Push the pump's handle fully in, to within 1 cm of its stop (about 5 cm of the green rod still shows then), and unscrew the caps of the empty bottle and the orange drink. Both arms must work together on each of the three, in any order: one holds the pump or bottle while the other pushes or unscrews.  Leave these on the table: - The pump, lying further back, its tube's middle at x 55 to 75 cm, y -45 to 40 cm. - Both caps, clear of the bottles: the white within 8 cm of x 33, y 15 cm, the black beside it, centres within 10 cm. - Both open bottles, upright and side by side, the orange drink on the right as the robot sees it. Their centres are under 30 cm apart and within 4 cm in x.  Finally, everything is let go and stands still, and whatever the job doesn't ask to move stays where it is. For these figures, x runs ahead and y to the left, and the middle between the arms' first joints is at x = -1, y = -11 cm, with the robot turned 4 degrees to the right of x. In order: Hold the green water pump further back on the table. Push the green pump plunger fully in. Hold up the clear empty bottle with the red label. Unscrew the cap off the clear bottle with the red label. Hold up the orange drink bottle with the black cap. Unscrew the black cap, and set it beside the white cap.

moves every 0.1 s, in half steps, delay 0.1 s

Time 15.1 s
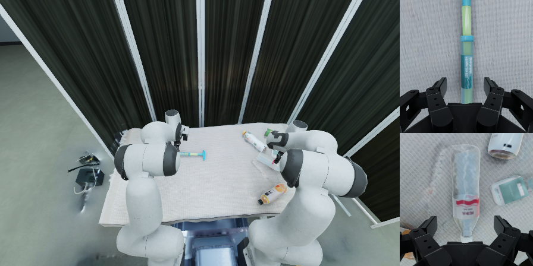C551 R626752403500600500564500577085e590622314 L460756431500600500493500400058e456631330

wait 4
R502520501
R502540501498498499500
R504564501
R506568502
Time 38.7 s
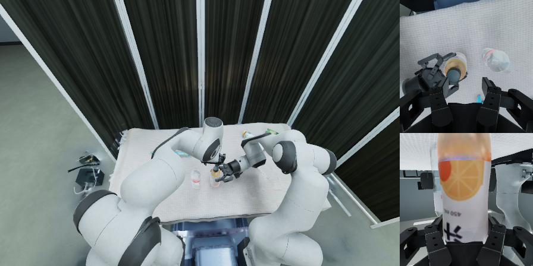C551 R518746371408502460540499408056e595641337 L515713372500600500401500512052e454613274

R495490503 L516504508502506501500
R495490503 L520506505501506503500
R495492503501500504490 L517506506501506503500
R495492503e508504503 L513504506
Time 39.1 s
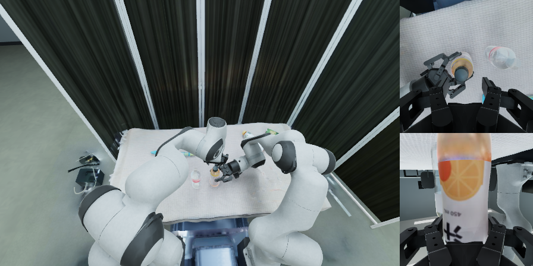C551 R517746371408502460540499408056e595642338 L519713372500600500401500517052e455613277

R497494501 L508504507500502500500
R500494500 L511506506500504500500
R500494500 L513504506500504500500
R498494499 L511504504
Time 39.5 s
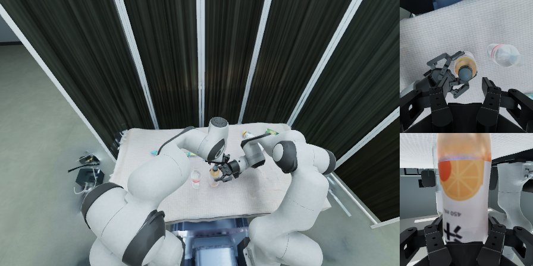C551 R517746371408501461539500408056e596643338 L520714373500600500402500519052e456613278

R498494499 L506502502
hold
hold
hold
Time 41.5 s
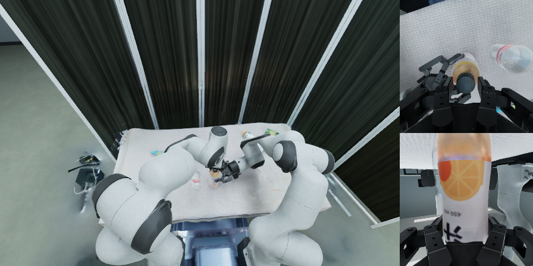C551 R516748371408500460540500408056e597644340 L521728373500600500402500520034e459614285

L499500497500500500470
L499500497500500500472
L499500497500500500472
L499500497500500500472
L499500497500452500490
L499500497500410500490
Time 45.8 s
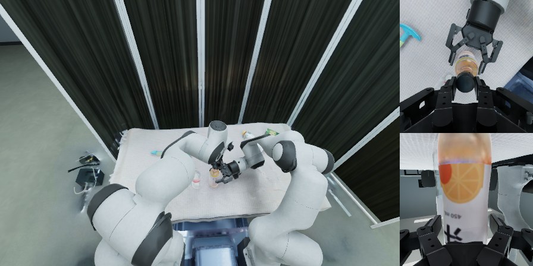C551 R517749371408501460540500408077e596645340 L518718373500600500567500426028e459614276

L441490495
R506498502 L432498494
R513498504 L430500493
R532494513 L431502491
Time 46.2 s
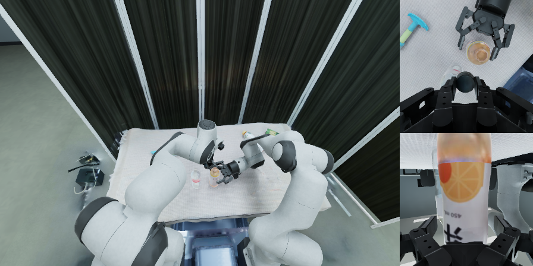C551 R517748372408500460540500408085e597645340 L506717372500600500567500426028e457614270

R542492519 L430502493
R556488523 L430508493
R559486524 L432512494
R561480527 L439526494
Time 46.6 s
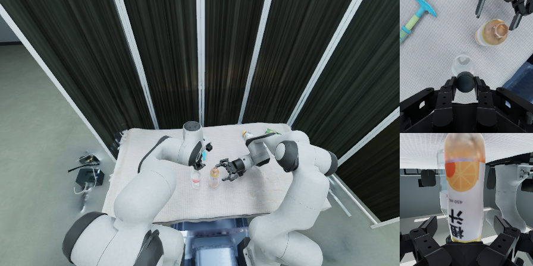C551 R525747375408500460540500408085e599645339 L493717371500600500567500426028e455615264

R559476526 L444536496
R546474520 L453550497
R537476515 L456554500
R523482508 L462560500
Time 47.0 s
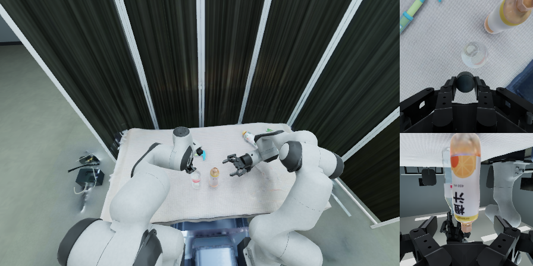C551 R538742381408500460540500408085e603645338 L480725369500600500567500426028e454615263

R515488505 L464562500
R506494500 L466562501
L466562501
L464564500
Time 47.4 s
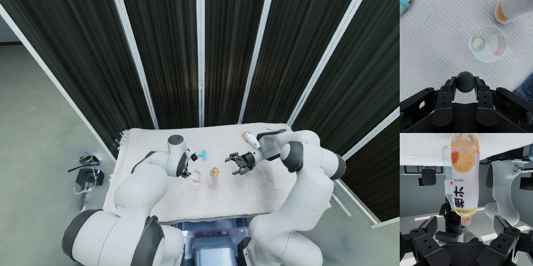C551 R540740382408500460540500408085e604645337 L474737369500600500567500426028e454614268

L464562500
L464562500
L466562501
L466564499
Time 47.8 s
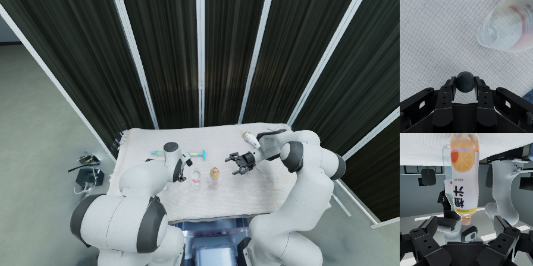C551 R541740382408500460540499408085e604645337 L466751368500600500567500426028e455613280

L466562499
L468560500
L470560500
L478556501
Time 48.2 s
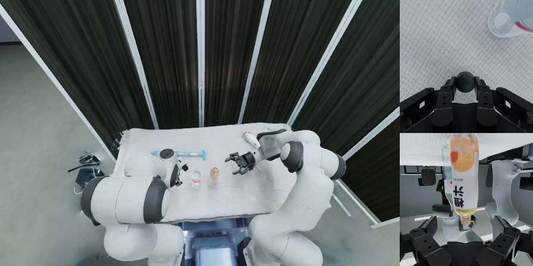C551 R541740382408500460540499408085e604645337 L459764368500600500567500426028e454614293

L485550501
L493538502
L497530503
L499520504499500502524
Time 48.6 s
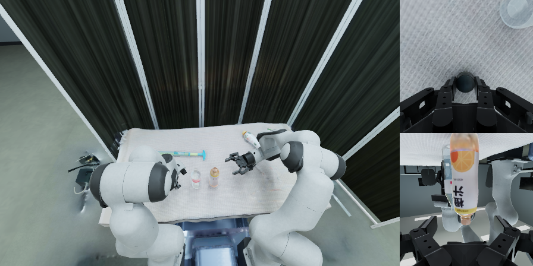C551 R541740382408500460540499408085e604645337 L457773367500600500567500426028e453617305

L499514502499500502524
L499506502500500500524
L502504501500500500516
L502502501500500500507
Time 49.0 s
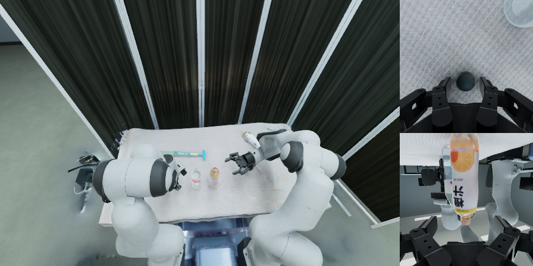C551 R541740382408500460540499408085e604645337 L456776368500600500567500426049e453618308

hold
L500494500
L500486500
L500464500500500500510
L501450498500500500510
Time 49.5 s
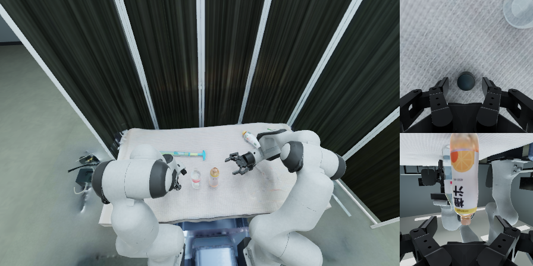C551 R541740382408500460540499408085e604645337 L457774368499600500567500426054e453617305

L501438496498500499524
L499440496498500499517
L501458498500500500515
L501468498500500500512
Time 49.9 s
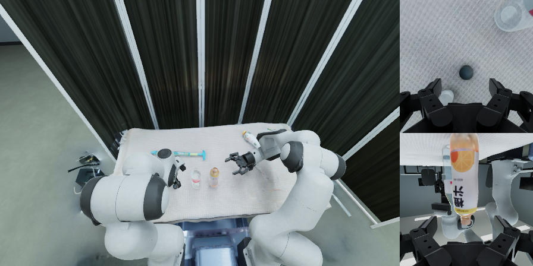C551 R541740382408500460540499408085e604645337 L456762368500600500567500426076e453614292

L501474496498500499506
L503468499
L503472499
L501484498
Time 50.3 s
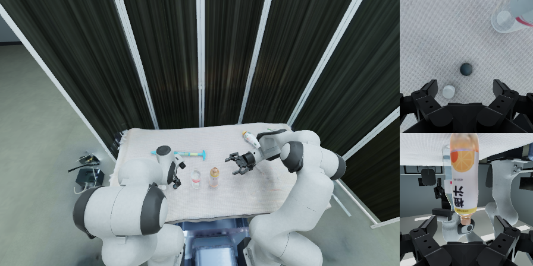C551 R541740382408500460540499408085e604645337 L457756368500600500567500426085e454613284

L501488498
L501486498
L501484498
L501484498
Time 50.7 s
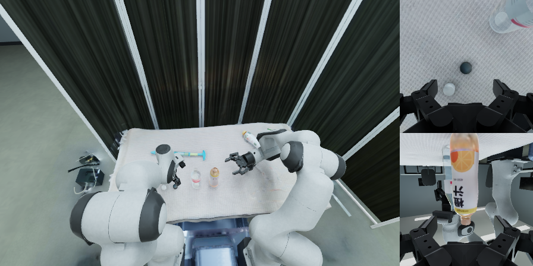C551 R541740382408500460540499408085e604645337 L457753368500600500567500426085e454613281

L500488500
L500492500
L500496500
hold
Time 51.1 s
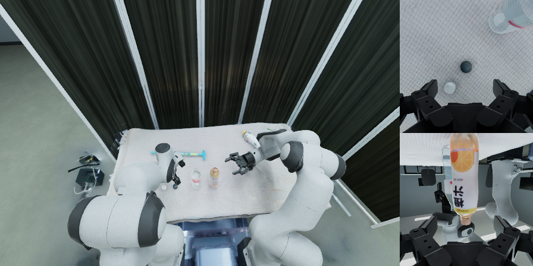C551 R541740382408500460540499408085e604645337 L456751368500600500567500426085e454613279

hold
hold
hold
hold
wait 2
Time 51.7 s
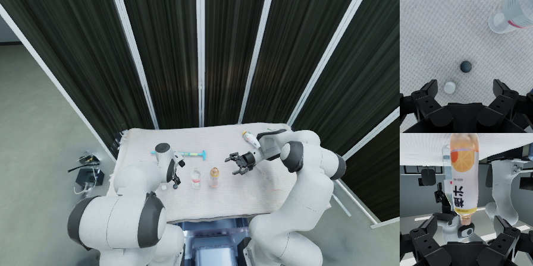C551 R541740382408500460540499408085e604645337 L456751368500600500567500426085e454613278

hold
hold
hold
hold
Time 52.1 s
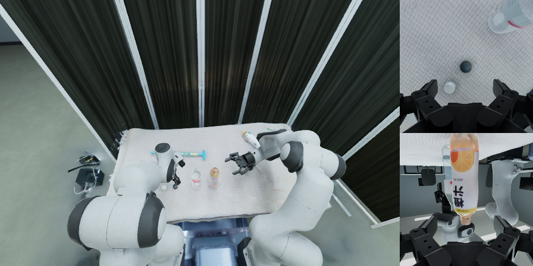C551 R541740382408500460540499408085e604645337 L456751368500600499567500426085e454613278

hold
hold
hold
hold
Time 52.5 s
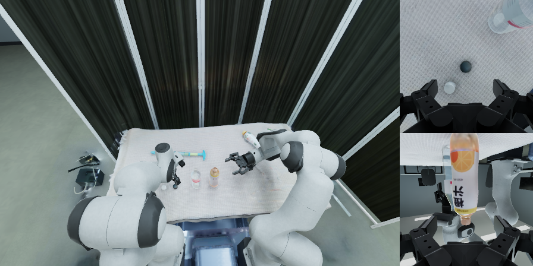C551 R541740382408500460540499408085e604645337 L456751368500600499567500426085e454613278

done
